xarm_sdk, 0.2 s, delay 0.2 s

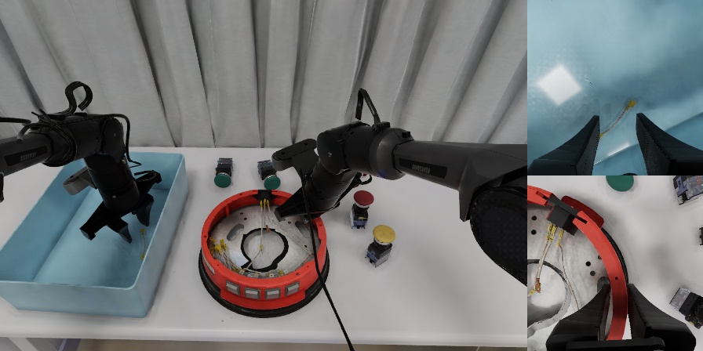R 451 -100 62, 32 12 -94, 47 -88 5, 17. L 438 225 39, 4 -1 -100, 84 -54 4, 37. Camera -2 -16 552, 75 0 -66, -1 -100 -1
right.set_servo_cartesian([451.4, -100.4, 61.6, 176.9, -19.7, 29.0])
right.set_gripper_position(147)
left.set_servo_cartesian([437.7, 225.1, 38.5, 177.9, -0.7, 57.4])
left.set_gripper_position(314)

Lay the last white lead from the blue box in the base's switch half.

right.set_servo_cartesian([449.0, -103.5, 57.1, 177.8, -18.5, 27.4])
right.set_gripper_position(107)
left.set_servo_cartesian([437.3, 217.6, 32.4, 177.2, 0.3, 57.9])
left.set_gripper_position(322)
